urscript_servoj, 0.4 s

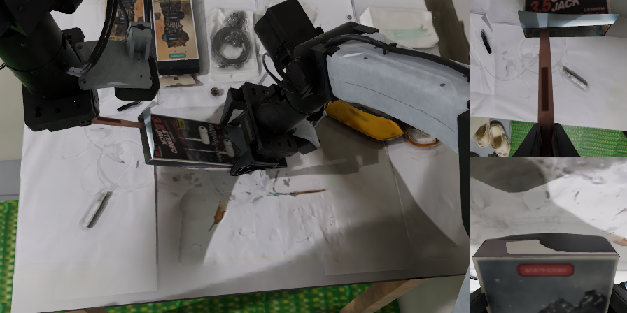R joints 28 113 75 -42 -33 110, 301 -42 56, -13 55 -82, -98 -20 2, 70. L joints -30 99 97 -83 3 49, 282 139 197, 4 -9 -100, -98 -19 -2, 10. Camera 5 -2 713, 39 -6 -92, -3 -100 5
servoj([0.4967, 1.9758, 1.3104, -0.7250, -0.5790, 1.9222]) # right
rq_move(73) # right
servoj([-0.5149, 1.7351, 1.6848, -1.4441, 0.0550, 0.8595]) # left
rq_move(228) # left

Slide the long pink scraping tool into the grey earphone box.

rq_move(84) # right
servoj([-0.5501, 1.7663, 1.6696, -1.3880, 0.0561, 0.8248]) # left
rq_move(236) # left
